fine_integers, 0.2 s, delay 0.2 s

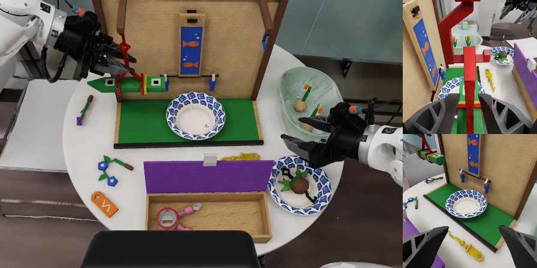R 388 -267 253, 67 58 -47, 65 -76 0, 54. L 545 93 286, 1 -87 -50, -100 -1 0, 19. Camera 3 -3 847, 53 -8 -84, -6 -100 6
38762,-26669,25310,-22741,-8503,-13608,5449,54519,9254,28576,15863,-15780,9263,1932

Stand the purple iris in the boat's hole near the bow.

38776,-26687,25308,-22736,-8507,-13602,5464,54607,9563,28632,15889,-15746,9190,2088
